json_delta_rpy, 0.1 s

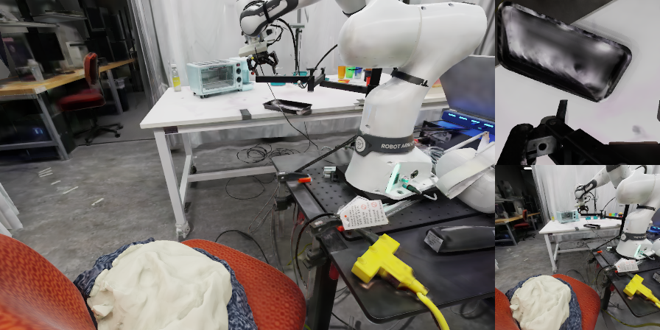R 762 87 215, 15 -32 -94, 54 82 -19, 88. Camera -476 411 408, 87 -14 -48, -19 -98 -5

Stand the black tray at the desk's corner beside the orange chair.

{"arm": {"position": {"x": 12.4, "y": -9.8, "z": -30.1}, "rotation": {"roll": 0.8, "pitch": -1.9, "yaw": -4.2}}}
